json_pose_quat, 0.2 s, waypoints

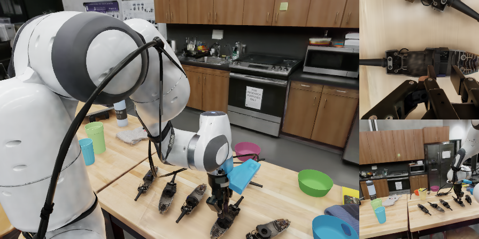R 421 -106 67, -2 -13 -99, -99 12 1, 27. Camera -125 -305 676, 76 48 -43, 52 -85 -4
{"arm": {"position": [0.421, -0.106, 0.067], "rotation": [0.052, 0.663, -0.746, 0.042], "gripper": 0.027}}

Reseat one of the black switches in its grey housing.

{"arm": {"position": [0.420, -0.105, 0.068], "rotation": [0.054, 0.663, -0.745, 0.041]}}
